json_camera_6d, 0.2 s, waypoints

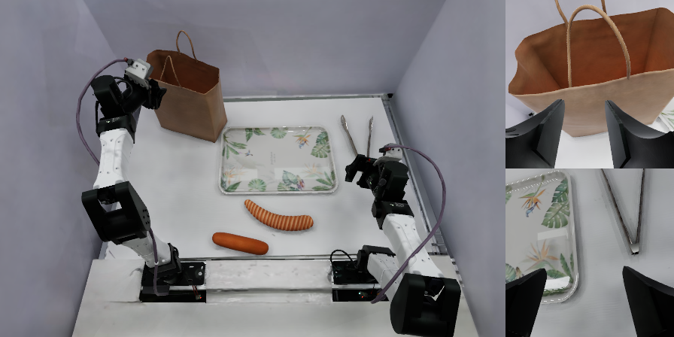R 362 3 944, -1 -59 81, 98 17 14, 83. L -304 -262 890, 40 -73 55, 88 47 -2, 45. Camera 969, -2 -50 -87
{"right": {"position": [0.362, 0.003, 0.944], "rotation": [0.213, -0.794, -0.570, 0.977, 0.165, 0.135], "gripper": 0.083}, "left": {"position": [-0.304, -0.262, 0.890], "rotation": [0.243, -0.497, -0.833, 0.883, 0.470, -0.023], "gripper": 0.045}}

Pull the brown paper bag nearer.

{"right": {"position": [0.362, 0.002, 0.944], "rotation": [0.213, -0.793, -0.570, 0.977, 0.165, 0.135], "gripper": 0.083}, "left": {"position": [-0.313, -0.270, 0.883], "rotation": [0.248, -0.479, -0.842, 0.890, 0.456, 0.002], "gripper": 0.045}}
